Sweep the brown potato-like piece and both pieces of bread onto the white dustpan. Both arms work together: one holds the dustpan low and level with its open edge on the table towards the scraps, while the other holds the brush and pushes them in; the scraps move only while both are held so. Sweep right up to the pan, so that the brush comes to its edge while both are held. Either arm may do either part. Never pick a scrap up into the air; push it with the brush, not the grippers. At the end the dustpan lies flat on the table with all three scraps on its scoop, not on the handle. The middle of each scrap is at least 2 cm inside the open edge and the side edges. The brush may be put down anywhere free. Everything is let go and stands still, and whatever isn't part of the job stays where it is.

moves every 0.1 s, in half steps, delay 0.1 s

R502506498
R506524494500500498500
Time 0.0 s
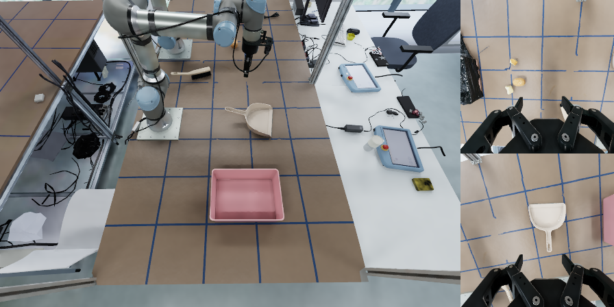C561 R523671461496600501481500402087 L521662596501600503503503400088

R512550488500498494500
R516582478500498490500
R518614470500498486500
R513638464498496482500
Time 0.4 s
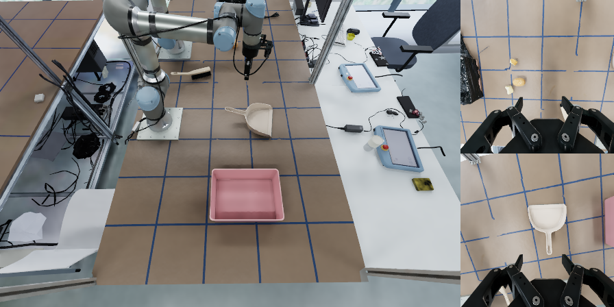C561 R525678459498600501481501402087 L521662596501600503503503400088

R505656460498496480500
R495666456498496478500
R481670456496496478500
R469666458496496476500
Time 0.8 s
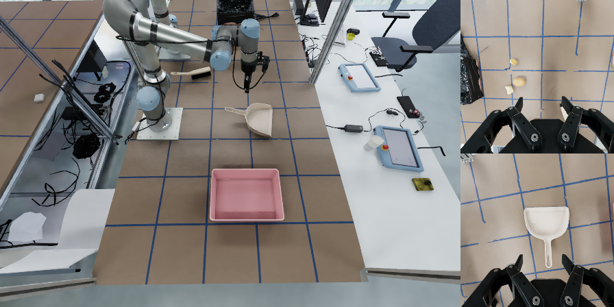C561 R526695455505600500483501402087 L521662596501600503503503400088

R459656463496496478500
R451638467496496478500
R448618473496496482500
R452594479496496484500
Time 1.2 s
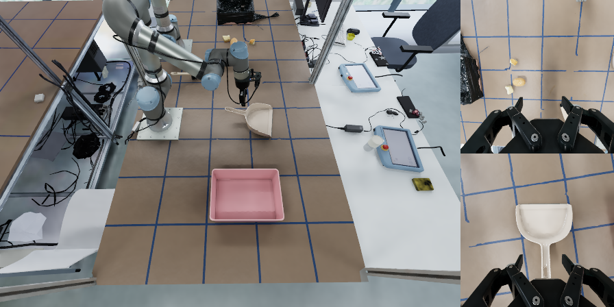C561 R521716450515599498484501401087 L521662596501600503503503400088

R462566485496498488500
R474542490498498492500
R484522494
R492510496
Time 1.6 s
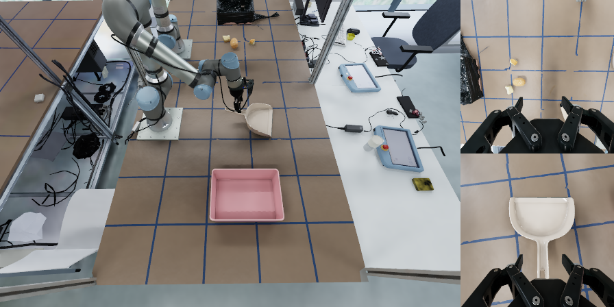C561 R517724448520598497485500401087 L521662596501600503503503400088

R496504498
hold
hold
hold
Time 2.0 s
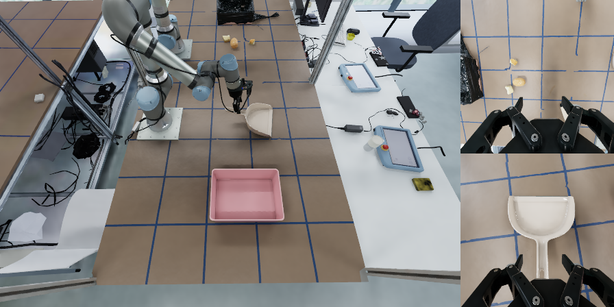C561 R516725448520598497486500401087 L521662596501600503503503400088

L498504492
L488516470500498500500
L473536438500496500500
L452558399500492498500
L426582361498488498500
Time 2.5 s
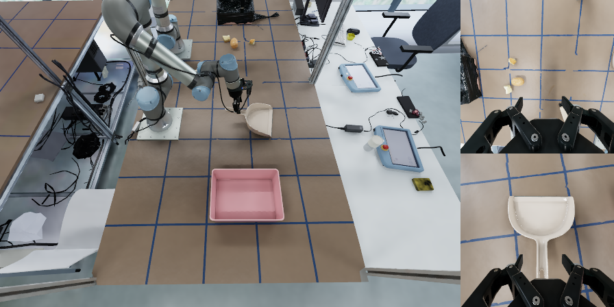C561 R516724448521598497486500401087 L519665592500600503504503400088

L395604328498486498500
L363624306498482498500
L384600344498486498500
L356612340498484498500
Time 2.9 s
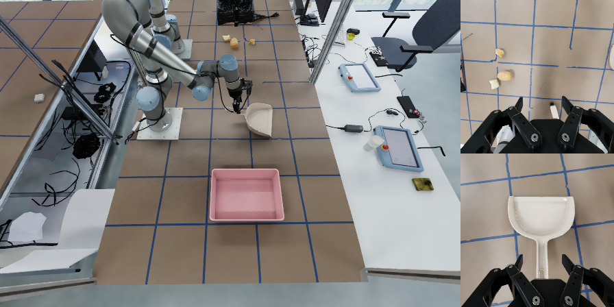C561 R516724448521598497486500401087 L506677571501600503510502401088

L328622339498482498500
L356598374498486500500
L322612371498484500500
L294622377498482500500
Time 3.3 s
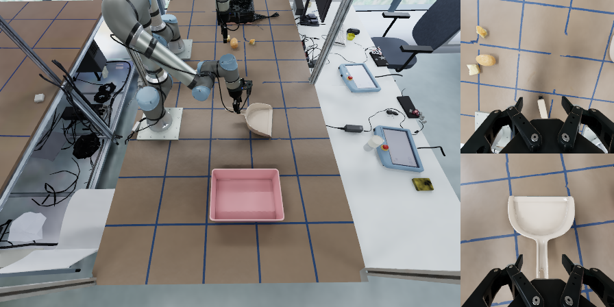C561 R516724448520598497486500401087 L488690554501600502517502401088

L329598407498486500500
L301610411498484500500
L283616427498484500500
L325592447498488500500
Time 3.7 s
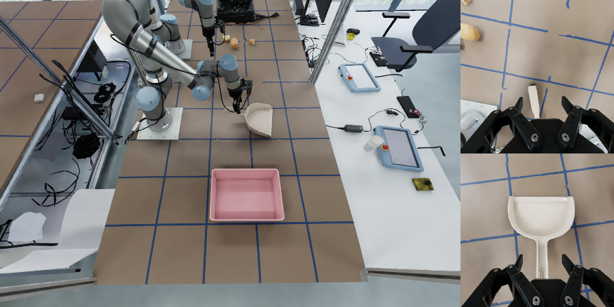C561 R516724448521598497486500401087 L468702543501600502522501403088

L307598459498486500500
L304596473498486500500
L298598485498484500500
L306592497498486500500
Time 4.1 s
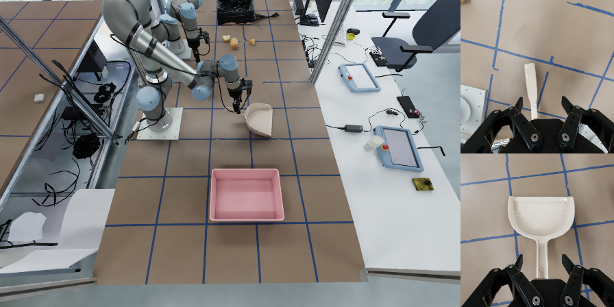C561 R516724448521598497486500401087 L442716537500600501529501404088

L334578507498488500500
L376558510498490500500
L418536509498494500500
L454520507
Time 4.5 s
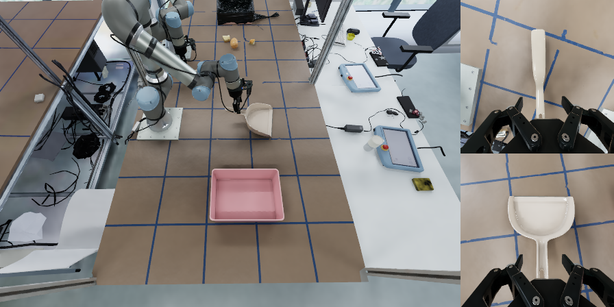C561 R516724448521598497486500401087 L425724537500600500533500406088

L476510502
L488504500
L494500500
hold
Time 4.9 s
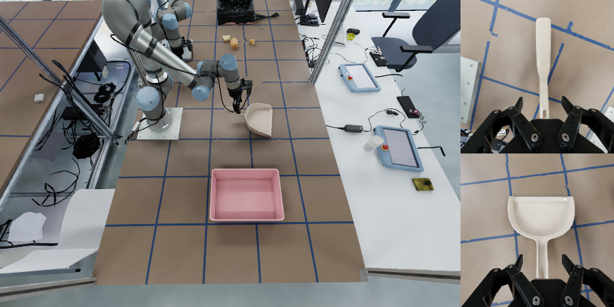C561 R516724448520598497486500401087 L420726538500600500534500406088

hold
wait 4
R500512500 L504512498
R500524500 L506524498
R500532500 L508532498
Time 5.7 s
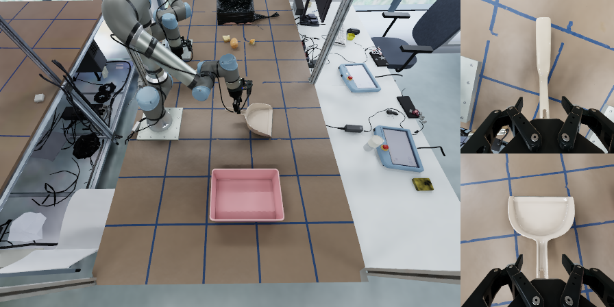C561 R516725448521598497486500401087 L420726538500600500534499406088

R498540500500500500468 L508540498502500500468
R498544498500500500468 L508544498502500500468
R498544498500500500468 L508542498502500500468
R498546498 L508544500
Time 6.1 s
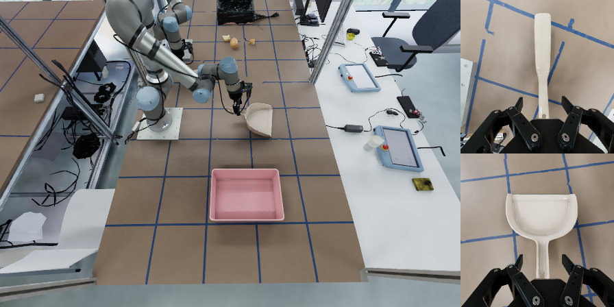C561 R516730448521598497486500401078 L421731537500600500534500406077

R500548498500500500477 L506546500500500500480
R500546500500500500492 L504544502500500502495
R500534500500500500460 L502534502500500502460
R498524500500500500460 L502524502500500502460
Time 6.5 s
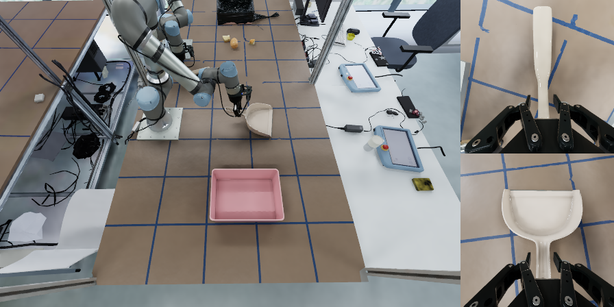C561 R516734448521598497486500401055 L422735537500600500534500406056

R498514500500500500460 L500514502500500500460
R498508500 L500508502
R498504500500500500460 L500506502500500500460
R498502500500500500468 L500504502500500500470
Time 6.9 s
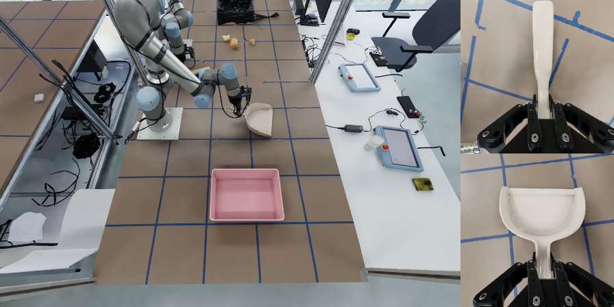C561 R516736448521598497486500401031 L422737537500600500534500406025

R498502500500500502469 L500502502502500500476
R498502500500500502469 L500502502502500500476
L500502502502500500476
hold
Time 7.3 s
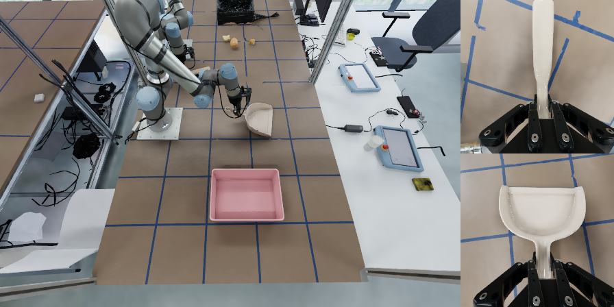C561 R516737448520598497486500401031 L422738537500600500534500406025

hold
hold
hold
R502450500 L500452500
R502404500 L500406500
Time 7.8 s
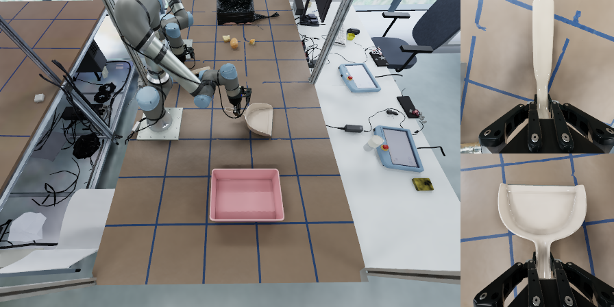C561 R516737448520598497486500401031 L422738537500600500534500406025

R502358500 L500360500
R504326500 L500330498
R502358500 L500360500
R502396500 L498400502
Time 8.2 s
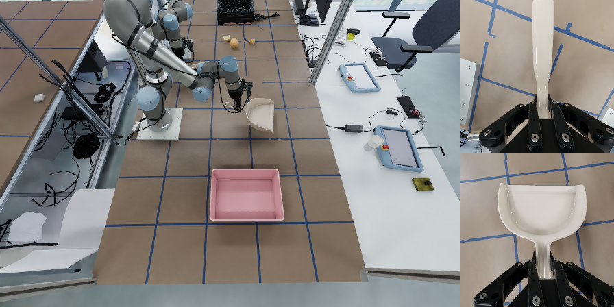C561 R516724448520598497486500401031 L422724537500600500534500406025

R502438500 L498440502
R502466500 L498468502
R502480500 L500484500
R502488500 L500490500
